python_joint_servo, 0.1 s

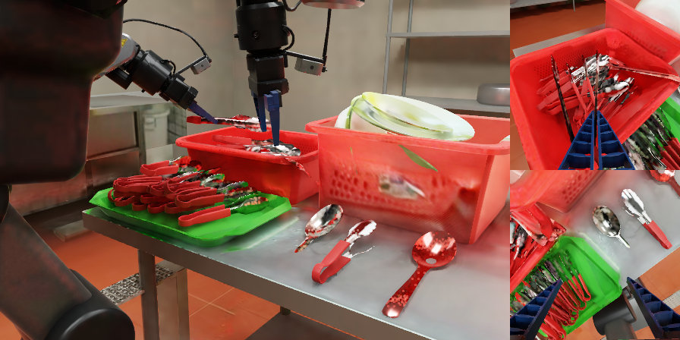R joints -79 -58 63 -114 -78 90 18, 361 -124 202, 14 0 -99, -53 -85 -8, 100. L joints -12 31 1 -120 -136 -67 -89, 468 187 178, 70 -38 -60, -40 -91 10, 4. Camera -234 -723 352, 66 71 -26, 73 -68 0
right.servo_j([-1.380, -1.007, 1.094, -1.996, -1.364, 1.575, 0.308])
right.gripper.move(0.100)
left.servo_j([-0.213, 0.539, 0.013, -2.097, -2.381, -1.170, -1.551])
left.gripper.move(0.004)

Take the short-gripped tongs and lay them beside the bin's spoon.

right.servo_j([-1.412, -0.966, 1.100, -1.963, -1.372, 1.595, 0.373])
right.gripper.move(0.101)
left.servo_j([-0.191, 0.560, 0.005, -2.123, -2.329, -1.160, -1.497])
left.gripper.move(0.000)
